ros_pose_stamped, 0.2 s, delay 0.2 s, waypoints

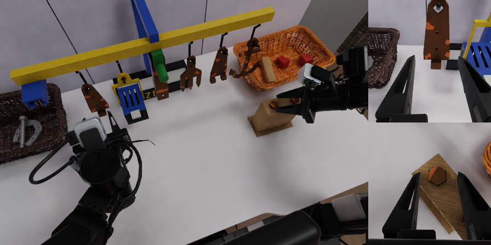R 307 -299 135, 51 58 -64, 74 -67 -1, 40. L 375 146 210, 99 5 -16, 4 -100 -1, 48. Camera 89 50 655, 43 -16 -89, -34 -94 0
right_pose: {position: {x: 0.3071, y: -0.2992, z: 0.1350}, orientation: {x: -0.827, y: -0.367, z: -0.388, w: 0.177}}
right_gripper: {position: 0.0404}
left_pose: {position: {x: 0.3754, y: 0.1461, z: 0.2105}, orientation: {x: -0.763, y: -0.013, z: -0.646, w: 0.019}}
left_gripper: {position: 0.0476}

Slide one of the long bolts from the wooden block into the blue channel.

right_pose: {position: {x: 0.3090, y: -0.2963, z: 0.1279}, orientation: {x: -0.824, y: -0.371, z: -0.392, w: 0.176}}
right_gripper: {position: 0.0411}
left_pose: {position: {x: 0.3759, y: 0.1466, z: 0.2105}, orientation: {x: -0.760, y: -0.014, z: -0.649, w: 0.018}}
left_gripper: {position: 0.0463}
